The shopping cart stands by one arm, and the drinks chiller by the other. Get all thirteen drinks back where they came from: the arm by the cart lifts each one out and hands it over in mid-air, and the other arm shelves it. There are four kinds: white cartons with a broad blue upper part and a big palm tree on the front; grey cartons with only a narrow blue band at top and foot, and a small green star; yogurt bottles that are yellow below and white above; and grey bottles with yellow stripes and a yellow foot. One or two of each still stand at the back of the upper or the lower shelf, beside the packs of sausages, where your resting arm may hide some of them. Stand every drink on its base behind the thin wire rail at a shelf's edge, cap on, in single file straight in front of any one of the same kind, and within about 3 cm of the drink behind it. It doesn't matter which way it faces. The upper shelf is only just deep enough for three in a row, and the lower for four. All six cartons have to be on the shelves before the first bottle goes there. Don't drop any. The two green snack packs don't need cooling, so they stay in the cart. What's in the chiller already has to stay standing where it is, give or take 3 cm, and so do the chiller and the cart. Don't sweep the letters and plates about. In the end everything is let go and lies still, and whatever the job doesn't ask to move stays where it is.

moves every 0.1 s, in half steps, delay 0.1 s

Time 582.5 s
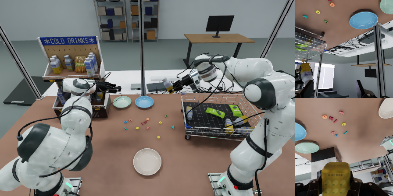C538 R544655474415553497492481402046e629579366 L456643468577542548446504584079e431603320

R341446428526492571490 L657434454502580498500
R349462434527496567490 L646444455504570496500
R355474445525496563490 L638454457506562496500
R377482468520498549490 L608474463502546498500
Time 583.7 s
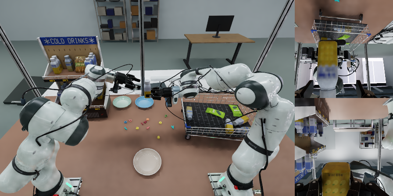C538 R502649457400504497503498400046e620582372 L495632461593536506495497600079e423594338

R491476516504502508490 L499504482494506504500
R493480512504502508490 L499502486494504504500
R494486510 L498500492
R498494506 L498498496
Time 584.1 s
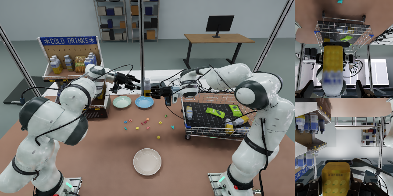C538 R501646458400501498502499400046e619582372 L495632459593537503497499600079e423593339

hold
hold
hold
hold
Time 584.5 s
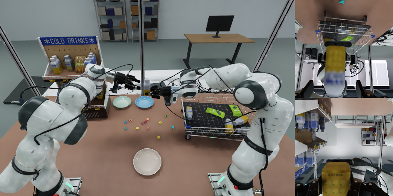C538 R501646458400500498502500400046e619582373 L495632459593537502498500600079e423593339

hold
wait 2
L512504499
L524506499502500502500
L558514499504502504500
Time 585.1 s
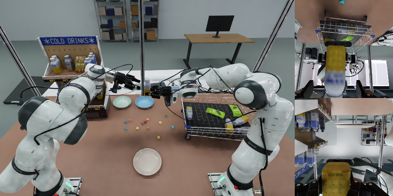C538 R501646459400500498502500400046e619583373 L495632459593537502498500600079e423593339

L588524500504502504500
L588528506504498504500
L573528516504496504500
L545520522506492502500
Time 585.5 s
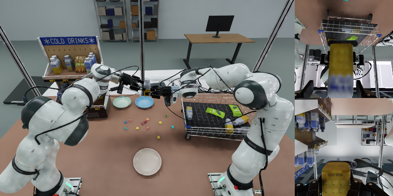C538 R501646459400500498502500400046e619583373 L505634456592539498502500600079e424594339

L523512527506492500500
L513508529504490498500
L511506527504490498500
L511506525504492498460
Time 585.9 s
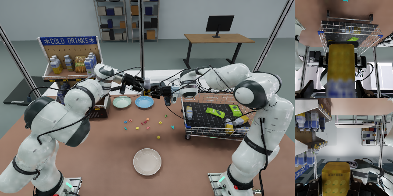C538 R501646459400500498502500400046e619583373 L508635456591540498502500600079e425595339

L513506523504492498460
L513508521504492498460
L509508514502494500460
L510508500500500500460
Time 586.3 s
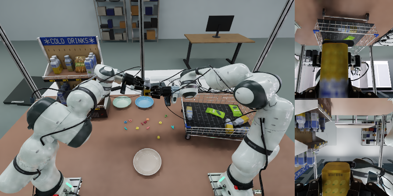C538 R501646459400500498502500400046e619583373 L508635459592539502499498600046e426596340

R498498498 L506506498500500502460
R496496496500498500535 L504504498500500500460
R494494496500498500534 L502504498
R494494496500498500534 L500504498
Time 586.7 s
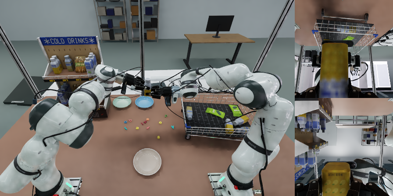C538 R501647459400500499501500400049e619583373 L509635459592539502498498600046e428598339

R496496498500498498528
R516510499498500496514 L474490503
R534518502 L450480503
R570520501496502494500 L400476503
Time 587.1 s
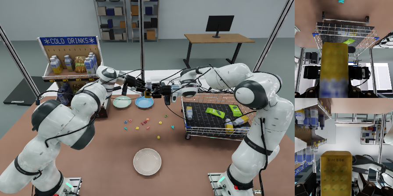C538 R500644459400498497502501400080e620582372 L509638459591541503498498600046e429599339

R602520499498500494500 L360478495498498496490
R633526489503498488500 L326480491498492500490
R647530481509498482500 L308484486496486504490
R652538470515498473500 L304484486494476506490
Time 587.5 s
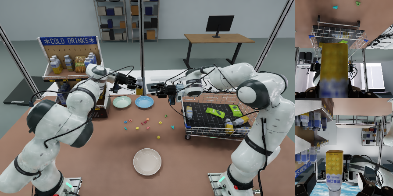C538 R512645461400501498502503400080e623581370 L491635464590542509491497600046e427597338

R648544459524498465500 L306488488492470508490
R647550451528496459500 L308492492490464507490
R645554449532494458500 L308498498490458509490
R645558451534492456481 L308504504489454511490
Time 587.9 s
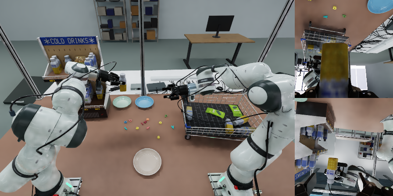C538 R533650458401517497505513401080e630578361 L462629467586544525473498596046e423594332

R646560455536492456481 L307508508489452513490
R646562457536490456481 L307510508489450513490
R646562457534488456500 L305512510489450511490
R646560457534486456500 L299514514490448509490
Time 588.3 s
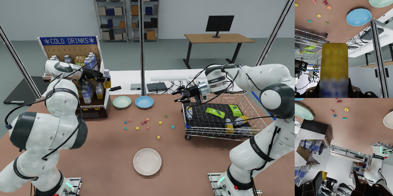C538 R553657453408538497514527405061e635576350 L434624471576547545450498587046e425595329

R646558459534484456500 L297516516490448507490
R646558459532482456500 L295518516490448507490
R646556459530482455500 L295518516490448505490
R646556461530480455500 L297516516490448503490
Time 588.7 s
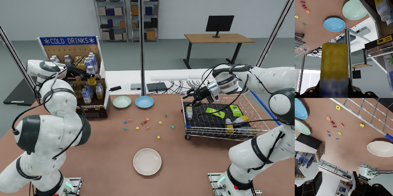C538 R574664448419558497529537412061e638576341 L405620476560548564429496570046e427597331

R644556461530478457500 L297516516492448502490
R644556461528474457500 L297518514492448500490
R646556459526474457500 L297518514494450500490
R646554459524472455500 L299516516496450498490
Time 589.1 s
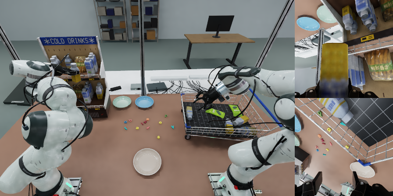C538 R594671444433575498547540421061e638577333 L376616481540547579412495548046e427597338

R646552461522472455500 L301512520498450494490
R644552461522470457500 L304508526500452492490
R644550461520468457500 L306504534505454488490
R646552459518468457500 L312502541507458488490e430462579
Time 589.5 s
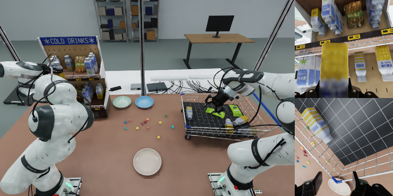C538 R615678439452588499566535433061e637578328 L346614483516545588402493521046e426597346

R646550459516466457500 L316502545509460486490e420458578
R644550459514466457500 L347506562507470486490
R644548459512464457500 L378508578507478488490
R642556459510464456500 L423510602504488490490
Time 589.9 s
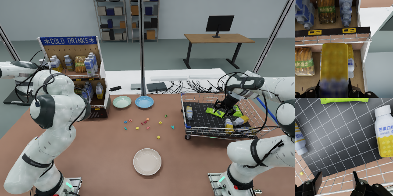C538 R636685435472596499582523447061e636578325 L321612489497540591400495499046e420595358

R640562459508464456500 L454508620502496490490
R620580462506468462500 L474506619502500490490
R600592467503472470500 L478498613502504492490
R567580473501478480500 L480492585504504492490
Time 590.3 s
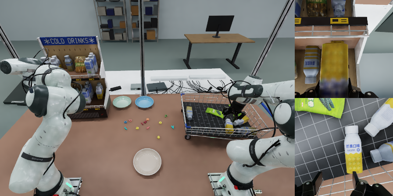C538 R655694431493600501592507460061e634578324 L315615506493541591400496494046e411593368

R545564482499484486500 L481488559504504494490
R528542491496488492500 L482484531504502494490
R522526497496490494500 L487482513504502494490
R522518497496492496500 L490484503504502494490
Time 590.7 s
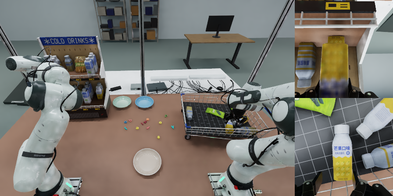C538 R659702428498600502594502465061e633578325 L314615515493541591400497494046e405594375

R520514497496492496500 L492486500504502494490
R520514497496492496500 L490488498504502494490
R520514497496492496500 L490490498504502494490
R518514499498494496500 L492490498504504494490
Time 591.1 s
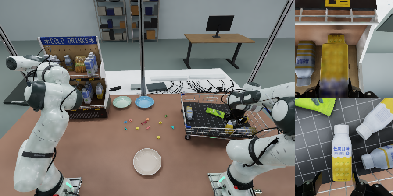C538 R660702428499600502594502466061e633578326 L314615516493540591400497494046e404593375

R514510499 L494492496
R508506500 L494494496
L496498498
hold
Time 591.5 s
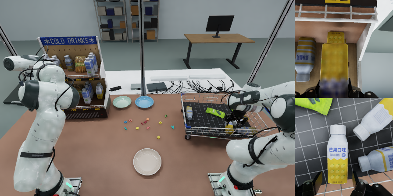C538 R662704428500600501595500468061e634577328 L313613515495538592400501495046e401591374

R500496502 L504504500
R500496502 L504506500
R500496502 L502506498
L500504498
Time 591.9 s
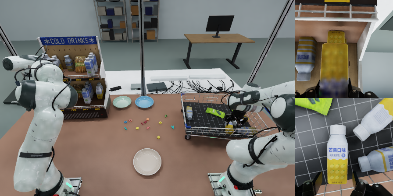C538 R662704428500600501595500468061e634577328 L313613516496538592400501496046e400590373

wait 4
R498508498 L498502496
R496516498498502500500 L498504494
R496526498 L497524490
R494534496 L497544488498498502490
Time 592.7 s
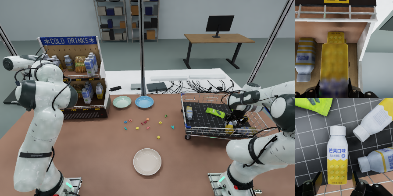C538 R662704428500600501595500468061e634577329 L313613516496539592400500496046e400590373

R494532496 L497570488
R494526496 L499588490
R496518498 L500576494
R496512500 L500560496
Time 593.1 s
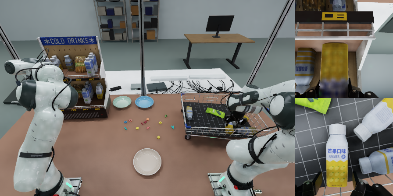C538 R662707428500600500595500469061e634577331 L313622514496541591400499496046e401590373

R496522498 L496532498
R496532498 L494514500506498500490
R496550498 L496510500
R496562500 L496510500
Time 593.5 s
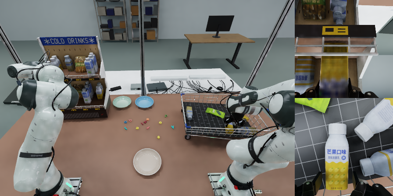C538 R662710428501600501595500469061e635577333 L313626514496541591400499496046e401591373

R498554500 L496510500
R498542500 L496510500
R498522502498502502460 L496510500504498500527
R498508502500502502460 L498510500500498500527
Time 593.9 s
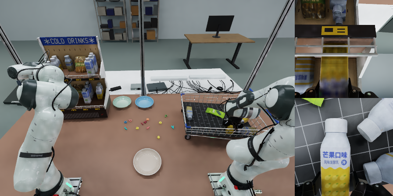C538 R662718427501600500595499469061e636576340 L313626514496539592400499496046e401591373

R498500504500502502460 L498510500500498500527
R498496504500502502460 L498508498498498500521
R498486504500502502460 L499496474498498500507
R498478504500502502460 L500484452
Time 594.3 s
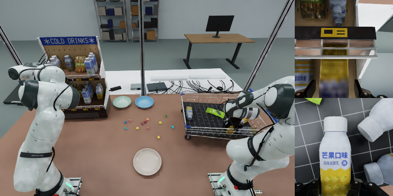C538 R662719427501600500595499469046e636576341 L312627514495539592400499495073e402591373

R496434504 L506466416
R496392504 L516456389
R478340509504496506490 L535468392494508498500
R457304512505490510490 L549486400490512498500
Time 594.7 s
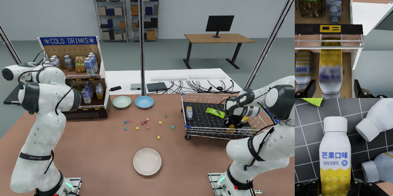C538 R662714428500600497595499469046e636576338 L311620504492536593400497492073e406590367

R413298516509474522490 L588510426484520499500
R373308518510460537490 L621526442478528501500
R345348520514450545490 L657536448474534503500
R333384524513444551490 L677540447470540504500
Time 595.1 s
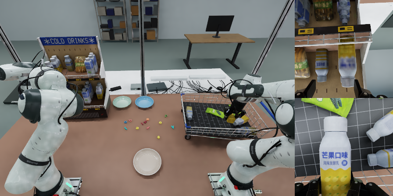C538 R651688431491600498598509480046e635579323 L323616494501538592400494504073e414591357

R329412525515442553490 L687542443470542504500
R329426525515442553490 L687542439470542504500
R330428528519442553490 L683544437472544505507
R332426530523444553490 L679544437472544505507
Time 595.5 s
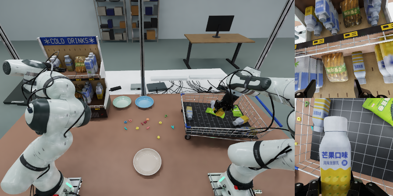C538 R627677435467594500594533509046e641580320 L352616490519548586404490527073e423595348

R332426534525446553490 L677546437474544505507
R334426536529446552490 L673544439474544505500
R334426540533448552490 L673544439476546503500
R334428544535452552490 L671542438476546503500
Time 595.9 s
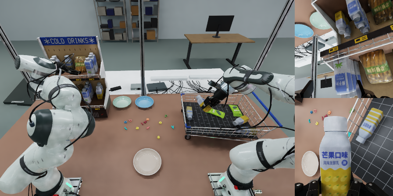C538 R602668438445583499577551539046e647580324 L382618484537555575414488550080e429599338

R332428544539454552490 L669538440478548503500
R334428546541458552490 L669534442478548503500
R334426546545460552490 L669530446480550503500
R334424546547462552490 L669530448482550503500
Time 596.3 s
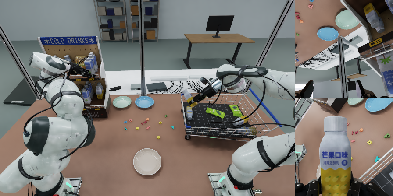C538 R577661443426567499550558564046e650578332 L411620477553559561430491570080e430600331

R334424546549466553490 L667530450484552503500
R333426548551470553490 L667528452486554501500
R333434548553474553490 L668522454486554497500
R333444550556476551490 L672514457488556493500
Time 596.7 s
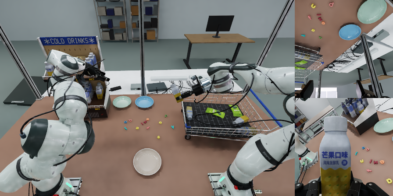C538 R553653447411546498523549584046e646577343 L440624470563564544449492586080e431601327

R333456550558480551490 L674506459489558487500
R331462550558482551490 L678498459491558484500
R333466548556486551490 L674492459491556480500e451448552
R335468548556490551490 L670486460491556478500
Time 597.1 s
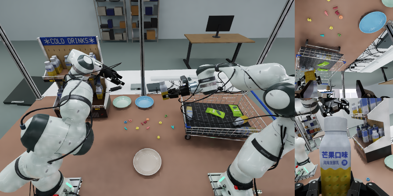C538 R529650452403524499505527596046e635577356 L468628464572565525472494596080e430600329

R350468543546492542490 L642488469493546480500
R364466535538496536490 L617488478493538482500
R397460527525498525490 L577484484495526486500
R425454518515498519490 L549480488495518488500
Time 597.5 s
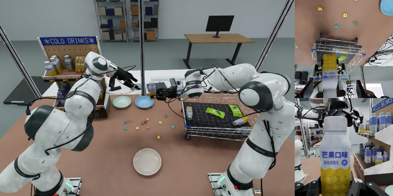C538 R508652457400508498498506600046e621580368 L491633460578562509491497600080e429598334

R455448512509500516490 L522472491497512490500
R475444511507500514490 L508468492497508490500
R486448507505502514490 L502466492497508490500
R490452505505502514490 L500466492497506490500
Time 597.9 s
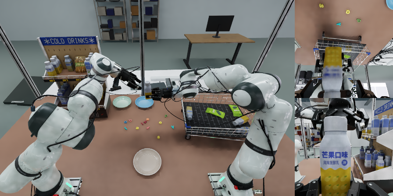C538 R502652458400506497497503600046e616582370 L496634460579561506494498600080e429599337

R490454505505502514490 L498466492497506490500
R490456505505502512490 L498466492497506490500
R492462502503500510490 L498468492497506490500
R494472500502500506490 L498474492496506492500
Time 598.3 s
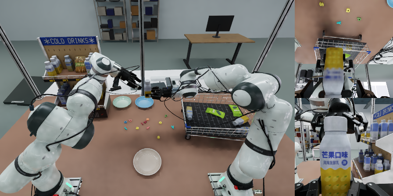C538 R501649459400503498498501600046e616582370 L496632460580560505495498600080e428598337

R498484498 L496484492498504496500
R502492498 L496494494
R504496498 L496504496
R504498498 L498510496
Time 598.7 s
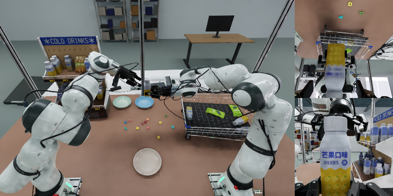C538 R500646459400501498498500600046e616582370 L496628459583556503497499600080e425595338

R504498498 L498512496
R504498496 L498508498
R504498496 L498506500
R504498496
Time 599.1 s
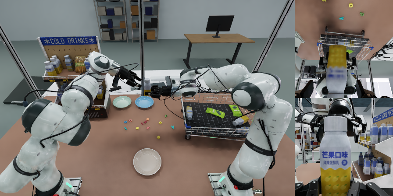C538 R500646459400500498498500600046e616582370 L496629459582557502498500600080e425595338

R502500496
R502500496
R502502496
R502502496
R502502498
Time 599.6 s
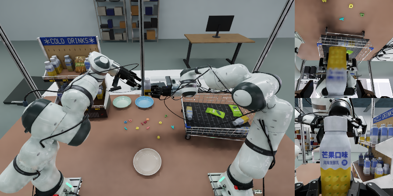C538 R500646459400500498498500600046e616582370 L496630458582557502498500600080e425595338

hold
hold
hold
hold
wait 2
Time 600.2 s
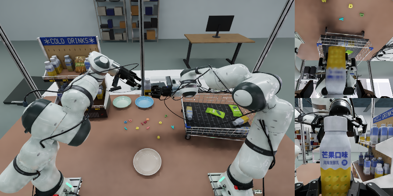C538 R501646458400500498498501600046e617582370 L496629459582558502498499600080e425595338

hold
hold
hold
hold
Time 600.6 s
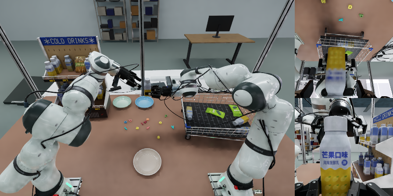C538 R501646458400500498498501600046e617582370 L496630459581558503497499600080e426596338

hold
L510504500
L520508501
L552524501500500498500
L580538500
L584538502
L574528506502500494500
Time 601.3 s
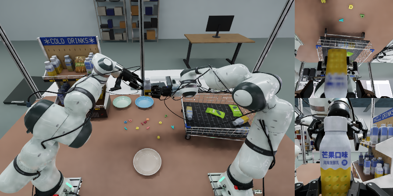C538 R501646458400500498498501600046e617582370 L501634458581559502498499600080e427597338

L545512512
L525498515502498494500
L513488517500500494500
L513484515500500492500
